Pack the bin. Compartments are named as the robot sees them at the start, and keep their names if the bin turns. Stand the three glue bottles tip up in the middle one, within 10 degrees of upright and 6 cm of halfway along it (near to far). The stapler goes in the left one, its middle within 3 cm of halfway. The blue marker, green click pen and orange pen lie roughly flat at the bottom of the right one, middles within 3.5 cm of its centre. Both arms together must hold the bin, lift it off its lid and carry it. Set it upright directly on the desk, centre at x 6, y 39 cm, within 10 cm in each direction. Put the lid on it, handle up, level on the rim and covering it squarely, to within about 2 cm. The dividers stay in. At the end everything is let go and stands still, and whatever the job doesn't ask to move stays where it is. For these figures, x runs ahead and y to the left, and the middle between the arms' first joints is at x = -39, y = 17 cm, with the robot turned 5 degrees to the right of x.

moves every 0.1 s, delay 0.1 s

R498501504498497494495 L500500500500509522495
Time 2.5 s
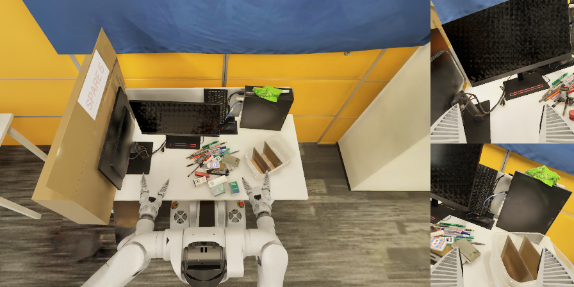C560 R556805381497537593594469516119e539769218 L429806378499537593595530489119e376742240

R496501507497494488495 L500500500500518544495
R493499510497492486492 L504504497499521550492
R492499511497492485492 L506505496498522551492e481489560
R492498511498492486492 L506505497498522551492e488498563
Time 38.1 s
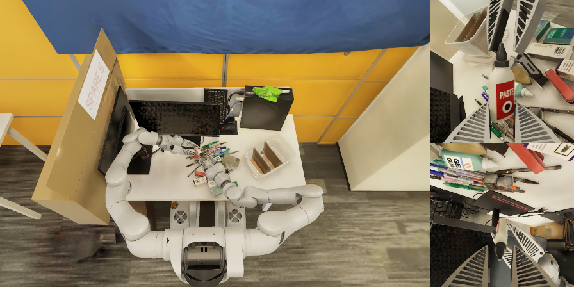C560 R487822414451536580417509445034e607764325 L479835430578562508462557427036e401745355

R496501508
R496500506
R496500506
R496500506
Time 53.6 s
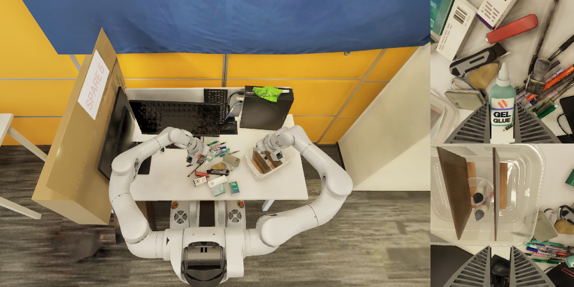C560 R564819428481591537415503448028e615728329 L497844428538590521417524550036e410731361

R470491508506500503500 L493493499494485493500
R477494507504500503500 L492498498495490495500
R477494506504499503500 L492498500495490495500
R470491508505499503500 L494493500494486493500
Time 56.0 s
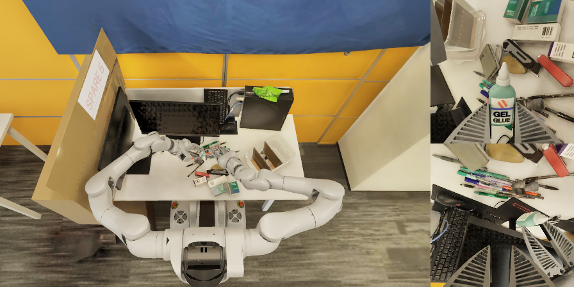C560 R505812420456552574417508445028e616744322 L483833426560577523440562449036e385740342

R479505485507499504500 L494494499492491494500
R478508483505499504500 L493495500493491495500
R486506489502499503500 L495498500496495498500
R490506491502499502500 L497498499497496498500
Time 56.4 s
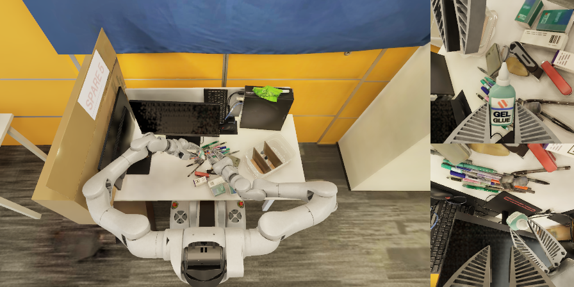C560 R497813416453543577417508445028e614749323 L481832426562575523450560437036e383740340

R491504493504500502500 L497496500496495497500
R490505491503500502500 L497496500496495497500
R491505492502499502500 L497497500497496498500
R493504494 L498498500498497498500
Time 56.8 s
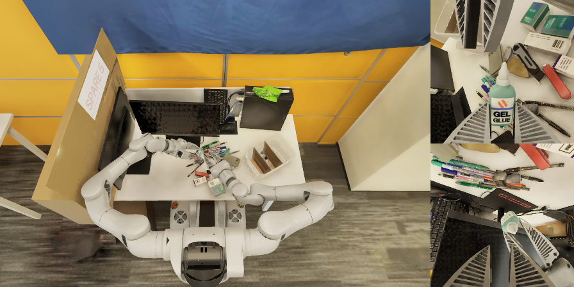C560 R493814413452538579417508445028e613752324 L480831426563574523457559432036e382740339

R496503496502500501500 L498498500498498498500
R496502497 L499497500498498498500
R496504496501500501500 L499497500
R496502496 L498498500498498499500
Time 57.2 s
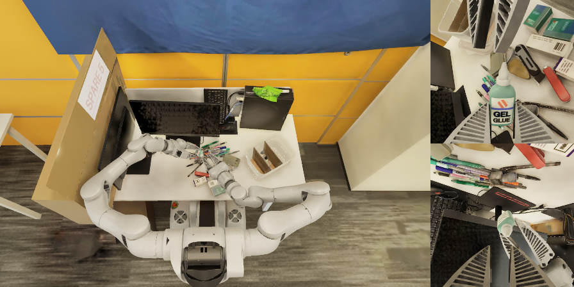C560 R491815412451536580417509445028e612755325 L479830425564573523460558429036e381740338

R496503496502500501500 L499497500498498499500
R497502497 L499497500
R499503497 L500498500
hold
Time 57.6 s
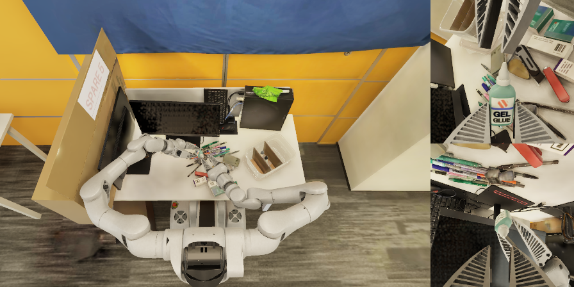C560 R490815411451534580417509445028e611756325 L479830425564573523461557428036e381740338

L500498500
L500498500
hold
hold
hold
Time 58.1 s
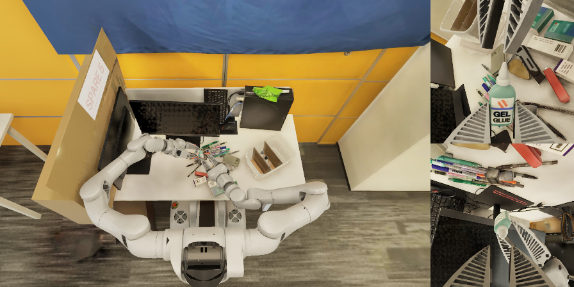C560 R490815410451534580417509445028e611757325 L479830425564573523461557427036e381740338

hold
R498511503502500501508
R496519505503501501508
R495522503503501501505
R492513505
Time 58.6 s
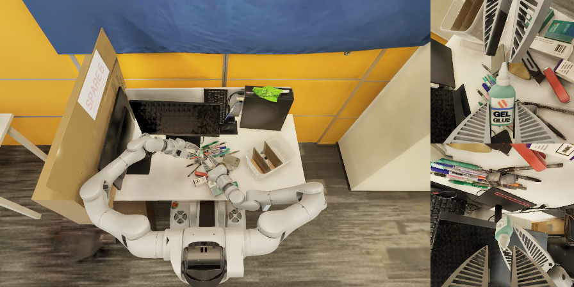C560 R490820412451531582416510446034e609760326 L479830425564573523462557427036e381740338

R493506508
R493501510
R495501506
R496501505
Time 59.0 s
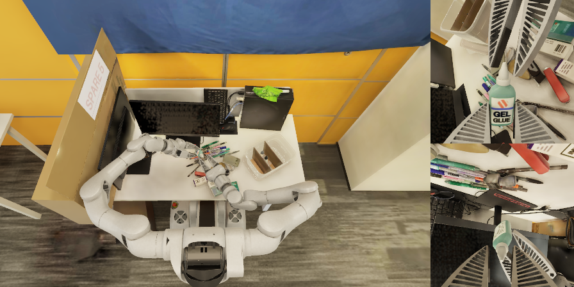C560 R488823414451530582416511447034e606763329 L479830425564573523462557427036e381740338

R496501506
R496500506
R496500506
R496500506
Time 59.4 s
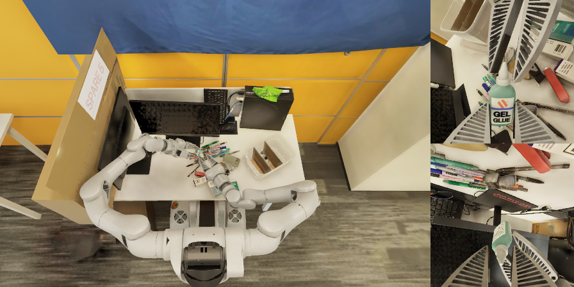C560 R487824416451530582416511446034e605763330 L479830425564573523462557427036e381740338

R496500506
R497499504
R498499502
R498498501
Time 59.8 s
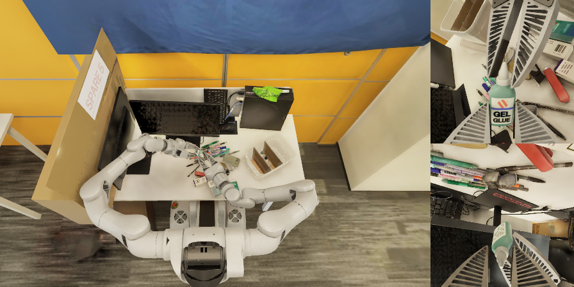C560 R486825417451530582416511446034e604764331 L479830425564573523462557427036e381740338

R498498501
R499498502
R499498502
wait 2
R499499500500500500495
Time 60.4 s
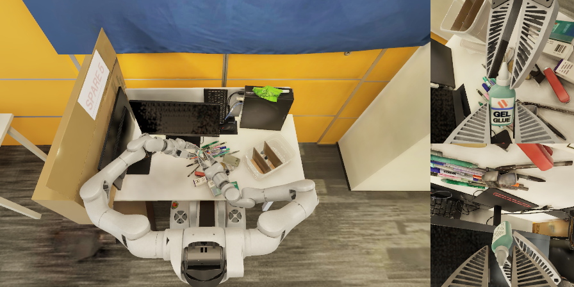C560 R486824418451530582416510447034e604764331 L479830425564573523462557427036e381740338

R499500500500500500495
R500500500500500500492
R500500500500500500492
R501500500500500500492
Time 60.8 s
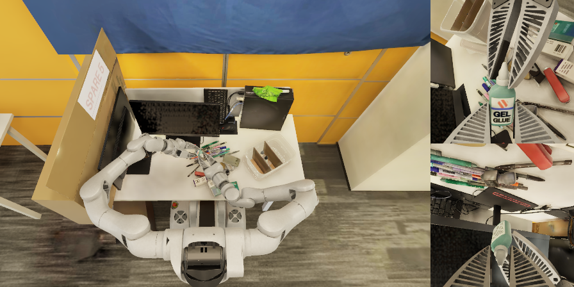C560 R485824418451529582416510446026e604764331 L479830425564573523462557427036e381740338

R501500500500500500492
R500500500500500500492
R500500500500500500492
R500500500500500500495
